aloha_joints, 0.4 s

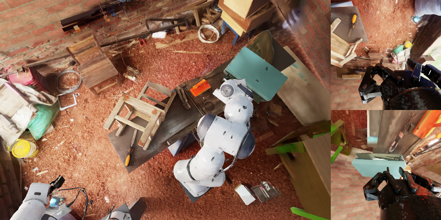R joints -42 14 -25 -127 -83 180 90, 327 -838 229, 20 -62 -76, 96 30 1, 41. L joints -1 -63 10 -161 7 127 2, 351 335 438, 48 0 -88, 1 100 1, 88. Camera 106 -148 1389, 25 -16 -95, -54 -84 0
[-0.010, -1.104, 0.174, -2.805, 0.124, 2.208, 0.036, 1.00, -0.733, 0.247, -0.433, -2.216, -1.446, 3.142, 1.569, 0.47]

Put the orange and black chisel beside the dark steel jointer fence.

[-0.010, -1.104, 0.174, -2.805, 0.124, 2.208, 0.036, 1.00, -0.585, -0.073, -0.362, -2.510, -1.526, 2.900, 1.724, 0.71]
